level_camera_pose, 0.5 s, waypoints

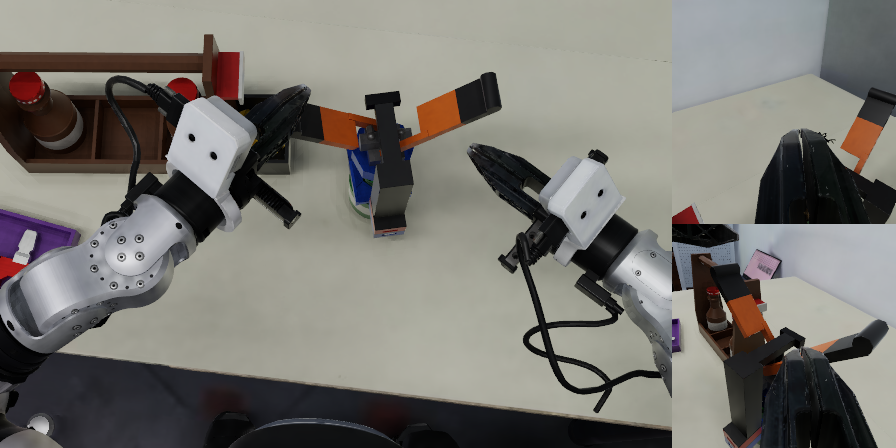R 115 713 241, -76 11 64, 64 -8 77, 0. L -30 673 273, 64 11 76, 77 -2 -64, 0. Camera 967, 0 97 25, 100 0 0
R529678310424511564564492577000 L493668318564511576577498436000

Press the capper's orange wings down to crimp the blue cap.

R529668326419511557558503582000 L492667320562510578578498438000
